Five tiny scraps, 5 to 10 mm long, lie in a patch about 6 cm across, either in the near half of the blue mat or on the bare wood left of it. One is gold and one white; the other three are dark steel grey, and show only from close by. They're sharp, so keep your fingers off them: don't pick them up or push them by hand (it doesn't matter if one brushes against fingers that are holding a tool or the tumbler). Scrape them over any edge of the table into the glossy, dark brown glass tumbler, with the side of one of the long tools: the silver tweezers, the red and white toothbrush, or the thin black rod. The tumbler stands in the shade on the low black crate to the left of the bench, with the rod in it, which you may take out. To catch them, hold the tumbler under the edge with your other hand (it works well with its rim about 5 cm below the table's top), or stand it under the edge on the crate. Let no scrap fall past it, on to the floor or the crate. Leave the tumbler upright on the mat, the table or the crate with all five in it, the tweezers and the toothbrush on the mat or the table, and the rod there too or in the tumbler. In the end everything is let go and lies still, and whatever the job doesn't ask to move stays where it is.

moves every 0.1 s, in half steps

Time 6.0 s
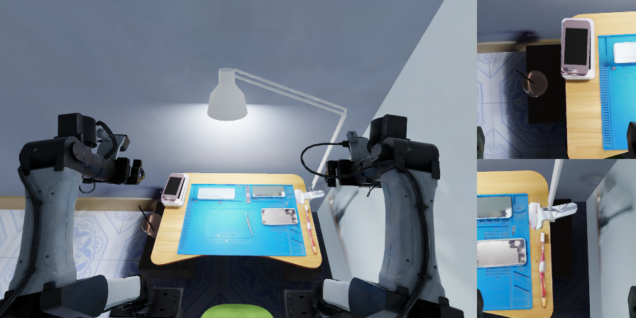C550 R573625338501587549600502493098 L415629344503588547600501493098

R482518497498498502460 L490524507498502500460
R464534494498496502460 L481548515494506500460
R433564489496492504466 L466588526488510501460
R413574488500490506486 L454608537488514499477
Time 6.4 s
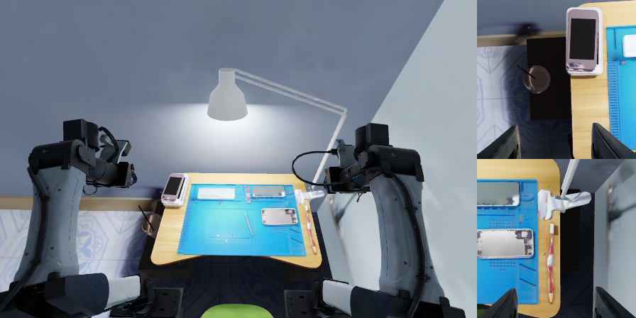C550 R565634336497590544600504499049 L411639345503591542600500492044

R399582489503490508493 L453630545488518499487
R395586495505494510500 L453638551488522499500
R394590499507496510500 L461642551490524501500
R392592503507498510500 L463642549492524501500
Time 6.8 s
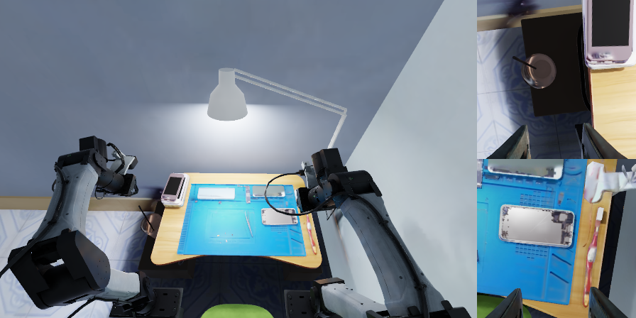C550 R547652331489592538599508510045 L404664349507595530599498484037

R392590505507500510500 L471646542498520500500
R388586510509502511500 L475648538504514500500
R386588510507502514500 L482650533508508499500
R382592510505500514500 L488650535512506501500
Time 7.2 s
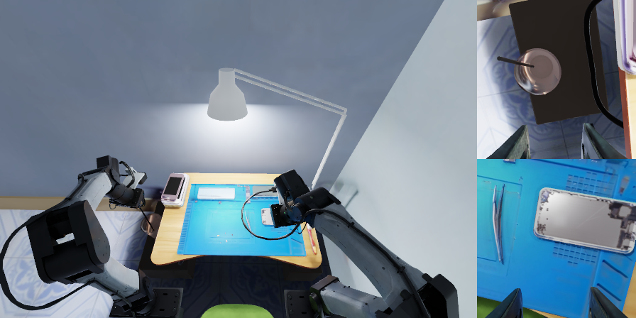C550 R529669327484592535598510517045 L401690351509597524598496479037

R385586512505498516500 L494640534514504501500
R385578512505498516500 L496630532514502501500
R405556515507500516500 L498598532514502501500
R421540515507500516500 L500572530514502501500
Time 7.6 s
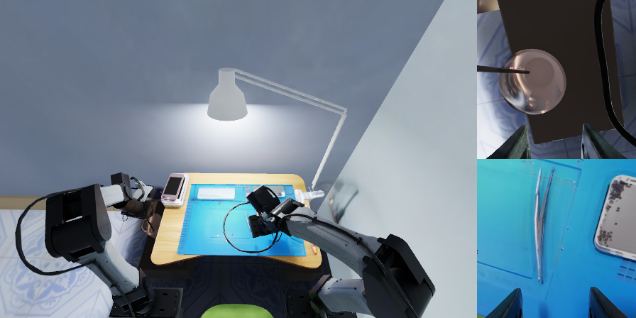C550 R513683326479593531596515523045 L401712352509597524598497478037

R451518515507504514500 L500536526514502501500
R473504514507504510500 L501514518510502499500
R487498509504504506500 L505504510506502498500
R492500505 L508504501
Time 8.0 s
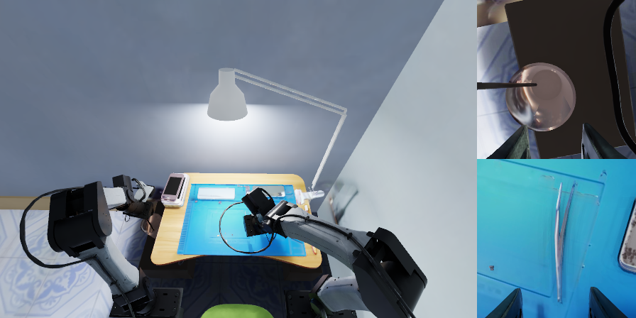C550 R509684328475591534596518522045 L400714356506595530598500478037

R496502500 L510506497
R496502500 L512506493498502494500
R496502498 L512506493498502494500
R498502498 L512506493498502494500
R498504498 L511506491498502494500
R498504500 L511506491498502494500
L511508491496502494500
L511506491496502494500
R498504498 L511506491496502494500
R498504498 L511506491496502494500
R497520492 L513538491496502494500
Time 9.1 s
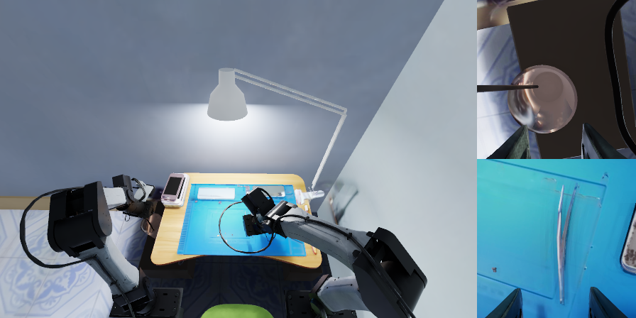C550 R508684328474590535596519522045 L399714356506595531598501478037

R497538486 L513568491496502494500
R499544484 L517600489498502494500
R497540488 L520612493
R496524500 L520600505
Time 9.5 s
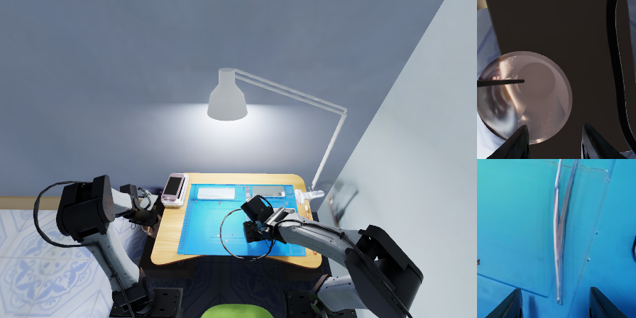C550 R509691325475591532596518522045 L402730352509596525597497478037

R494516504504502504500 L521588517508500499500
R494514506 L517566521510500499500
R496514506 L513552519510498499500
R496516504 L509540513508498499500
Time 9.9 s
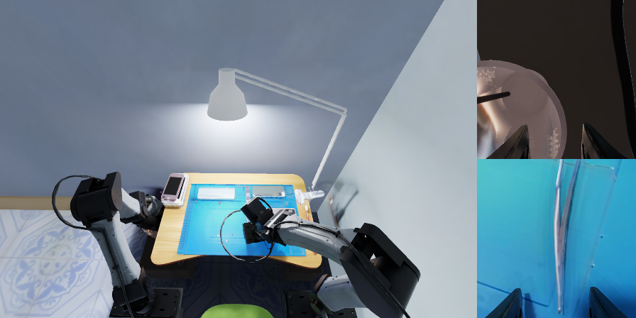C550 R508693325474591534596519522045 L404742354509596528597498477037

R498516502 L509534509
R500516502 L508534503
R498516502 L508536501
R500516500 L506526500
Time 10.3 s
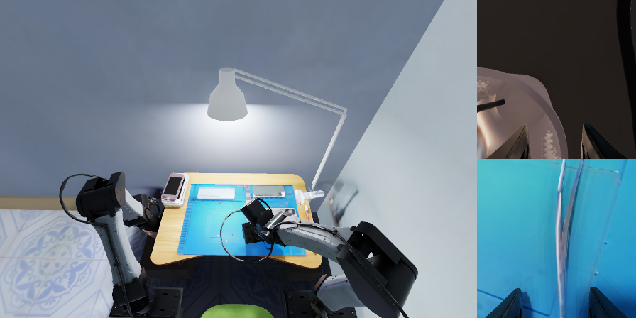C550 R508694326473590535595520522045 L405747354508595529597498477037

R504516498 L506514502
R508516493 L504504506
R509516491496502494500 L504502504
R509516489496502494500 L506504502
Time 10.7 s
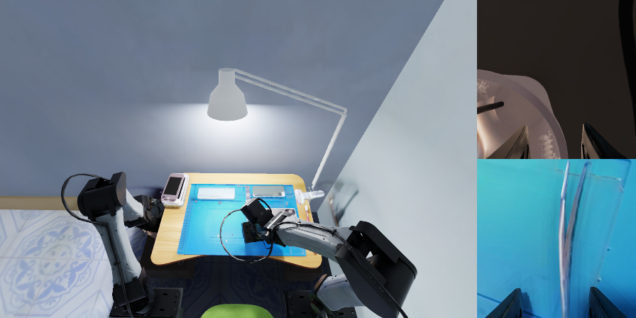C550 R507694326472589536595521522045 L405748354508595530597499477037

R509516491496502494500 L506504500
R509516489496502494500 L506504500
R509516489496502494500 L506504500
R509516489496502494500 L506504498
R509516489496502494500 L506504498
R509516489496500494500 L506504500
R509516489496500494500 L506504500
R509516489496500494500 L506504498
R508508493496500494494 L506504498498498498494
R506500496496500494494 L506504498498498498494
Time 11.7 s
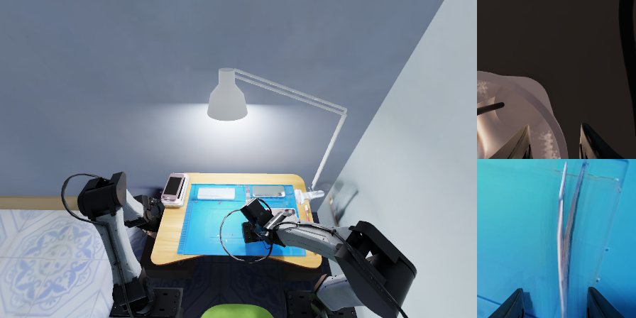C550 R507695327473589537596520522041 L405748354508595530597499477034

R504498494496500496487 L506504498498498498487
R504498494494500496487 L504504498498500498487
R502498496496500498487 L504504498498500498487
R498496498496500498487 L504504498498500498488
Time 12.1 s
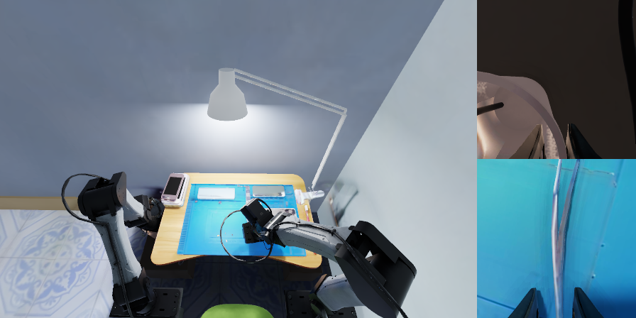C550 R508695326475590536596519521025 L405748355508595530597499477018

R498496498496500500487 L504504498498500498490
R496494498498500500489 L504504498498500498492
R496494500498500500491 L504504498498500498494
R494492500498500500493 L504504498498500498495
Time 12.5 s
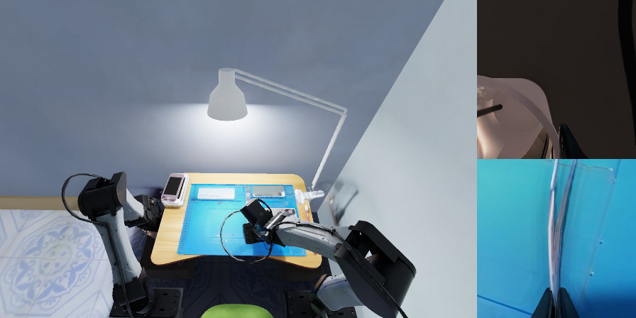C550 R508695326475590535596518521004 L405748355508595530597499477007

R494492500498500502495 L504504498498500498495
R494492500 L504504496498500498495
R494492500 L504504496498500498504
R494492500 L504504496
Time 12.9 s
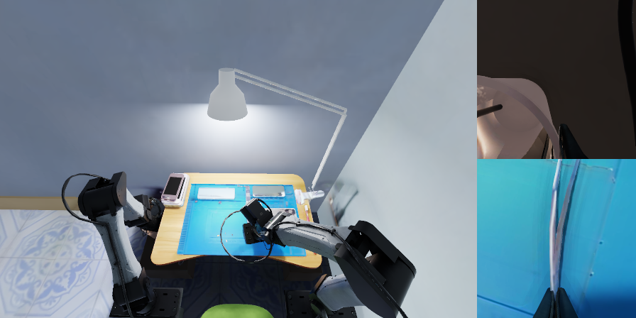C550 R508695326475590535596518521003 L405748355508595530597499477007

R494492500498500502504 L504504496
R494492502 L504504496
R488472503 L502484496
R484450505 L500466496
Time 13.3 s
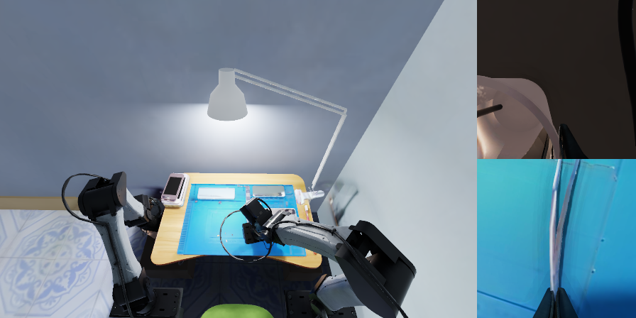C550 R508694326475591534596518521003 L405747355508595530597498477007

R480446505502492500500 L494442496
R482450503504484498500 L488420497
R488468497504466494500 L480386499
R492480495505450492500 L470362500508500503500
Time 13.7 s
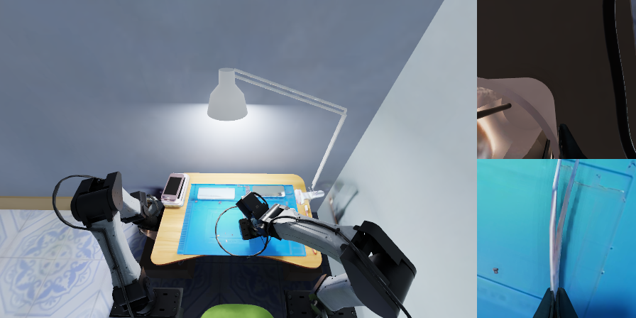C550 R505688326475591532595517528003 L405738352511596525597495478007

R488488497505436490500 L469332492510500505500
R484492499507428489500 L479318481508502503500
R480498503507426489500 L494314466504504504500
R480504503505428490500 L505320454500504504500
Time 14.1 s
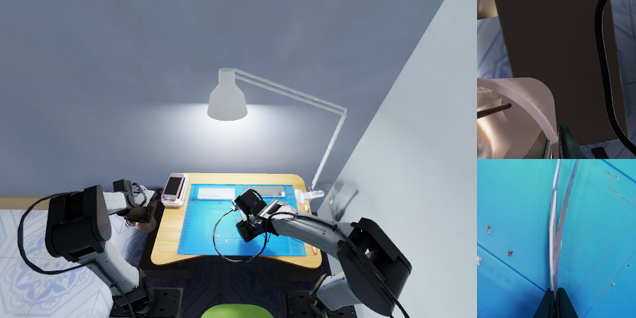C550 R503688325471592526584512553003 L402715351509595530598498479007

R484506503505440492500 L510322445500504506500
R484502503506450496500 L512320443503502510500
R490498505504466498500 L527328430503504516500
R494496506504478500500 L543338419503504518500
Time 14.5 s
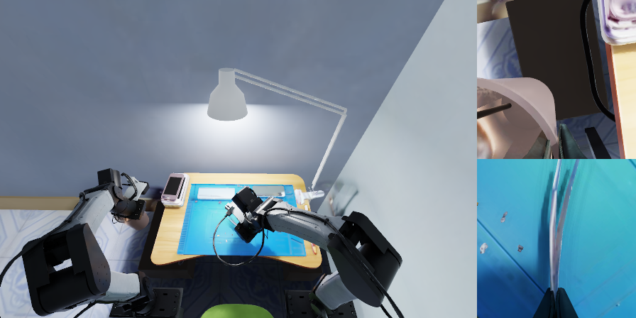C550 R501689325469593518568508573003 L406686342506595530597501477007

R496494506502488502500 L571368401503522514500
R498496506502492502500 L591394389501538510500
R498496506 L604430381501548508500
R498494506 L612450380500552506500
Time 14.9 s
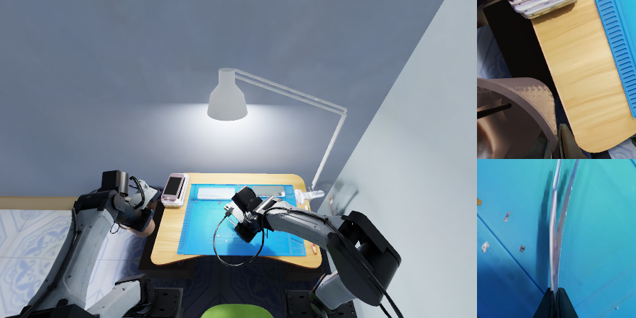C550 R500689325469593518566508575003 L423671326510595529590504457007

R500496506 L614470382504552506500
R498496506 L614486380502546506500
R498494506 L608498384502542504500
R498494506 L601500393504536504500
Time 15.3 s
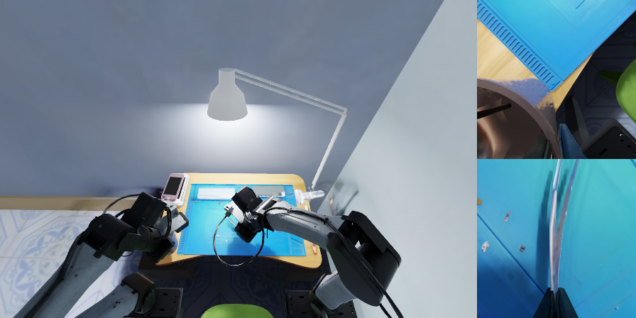C550 R500689325469593518565508575003 L447669304520596521565503424007

R500494506 L588504410508532501500
R498494506 L585506424510530499500
R498496506 L586514438512530497500
R498494506 L594520445514532493500
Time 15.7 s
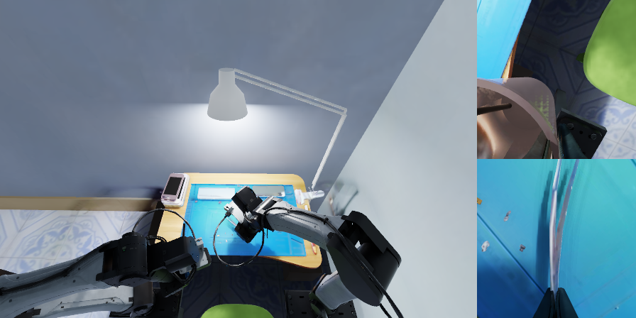C550 R500689325469593518565508575003 L461672285521597511537503407007

R498494506 L597542455517532487500
R498494506 L598560461517532483500
R498494506 L585594480521518481500
R499494508 L578616495525506478500
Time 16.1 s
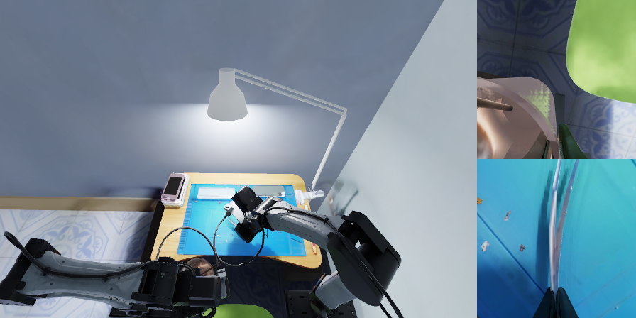C550 R501689325469593518565508575003 L471688276518598509517506402007

R498494506 L567634511526496474500
R498496504 L564638520526494472500
R498496504 L568636525526492468500
R498496502 L578632523526494464500
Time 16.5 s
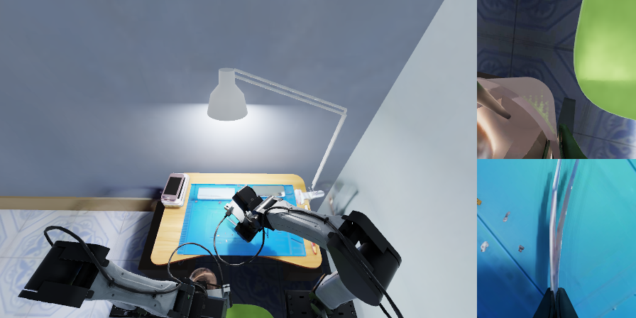C550 R501689325468593518565508576003 L469716276512598518516516402007

R498496504 L586624528525496460500
R498496504 L592614532523498456500
R498496504 L594582550523498454500
R498496504 L594554562523498456500
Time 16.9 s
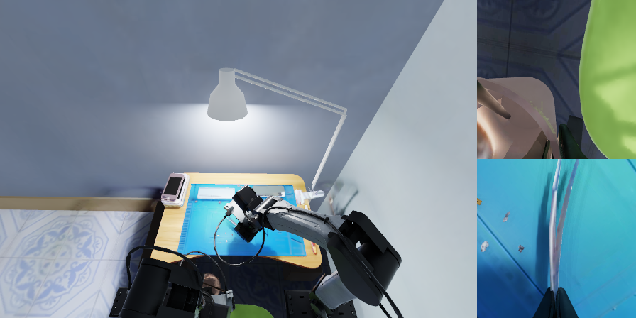C550 R501689325468593518565508576003 L472740279514596523516521403007

R498496504 L588524584525498460500
R498498502 L577512597528500466500
L561506598528504474500
L549502595529506480500
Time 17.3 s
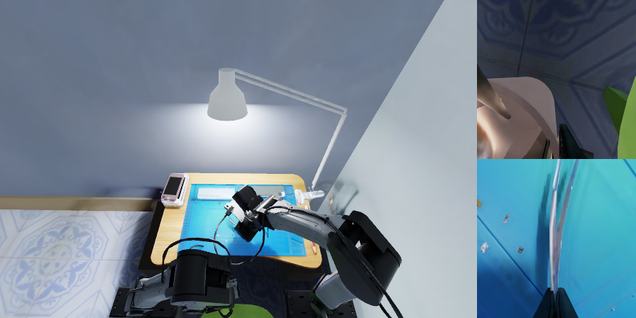C550 R501689326468593518565508576003 L478747289523593527521523405007

L539490569525508484500
L533482548523506486500
L528476532519506489500
L522478529517502491500
